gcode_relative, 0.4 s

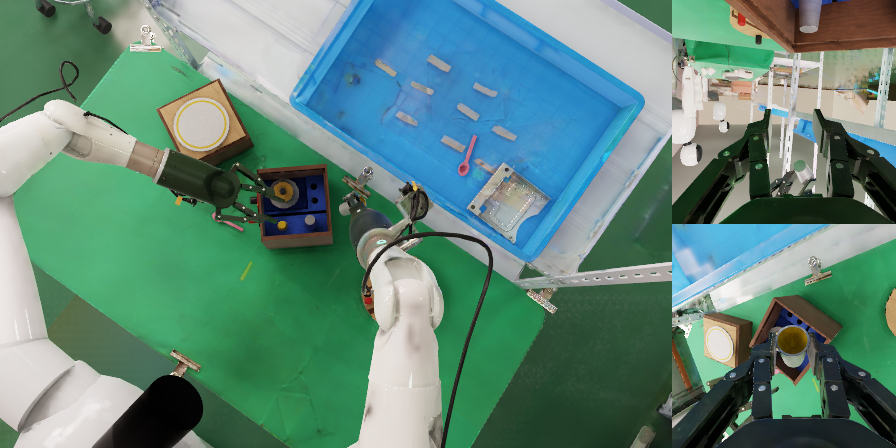R 536 -34 356, 31 37 -88, -26 -85 -45, 29. L 449 102 239, 30 -87 -38, 94 34 -5, 38. Camera 329 -141 1539, 13 10 -99, 60 -80 0

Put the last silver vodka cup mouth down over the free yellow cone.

T1 G91 G1 X-23.9 Y-15.2 Z-9.1 A-1.1 B6.3 C-9.8 S15.6
T2 G91 G1 X-2.6 Y-36.1 Z24.0 A-9.2 B3.6 C0.0 S44.3
